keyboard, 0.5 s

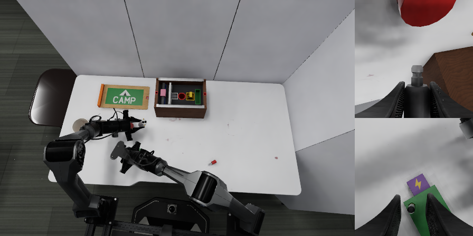R -239 925 186, -52 82 23, 41 1 91, 26. L -179 928 342, 74 60 30, -17 -27 95, 25. Camera 996, 0 93 38, 100 0 0

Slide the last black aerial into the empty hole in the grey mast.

R> x2 L> x24
